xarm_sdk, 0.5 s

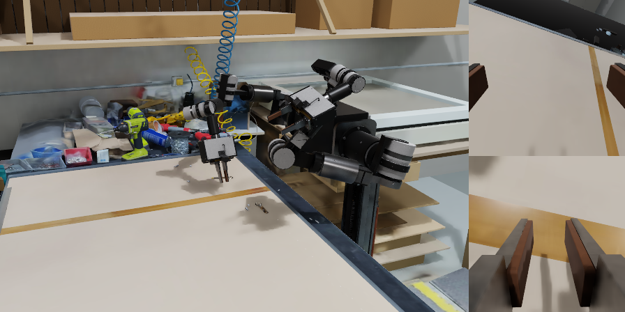R 518 88 71, -5 43 -90, 98 21 4, 19. L 462 442 388, 93 1 -36, 12 -95 30, 74. Camera 1035 1612 757, -32 -88 -34, -94 35 0
right.set_servo_cartesian([517.5, 88.5, 70.8, 177.4, -25.8, 103.0])
right.set_gripper_position(219)
left.set_servo_cartesian([461.9, 442.4, 388.2, 140.2, -62.4, 43.7])
left.set_gripper_position(850)

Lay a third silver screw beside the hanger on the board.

right.set_servo_cartesian([586.5, -37.7, 71.0, 177.9, -9.6, 115.3])
right.set_gripper_position(210)
